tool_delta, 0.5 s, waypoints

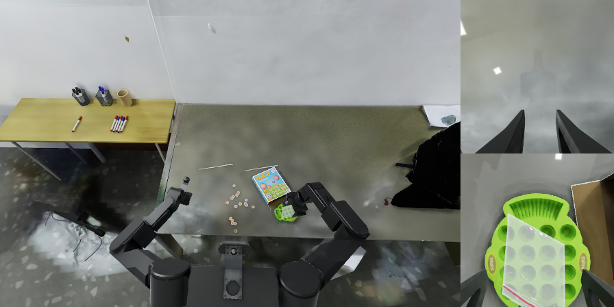R 300 1278 496, -34 93 -9, -27 0 96, 83. L -271 1249 547, 9 96 27, 96 0 -30, 28. Camera 1330, -2 83 56, 100 2 0

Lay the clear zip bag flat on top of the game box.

R487502514498500500501 L500501501500500500501
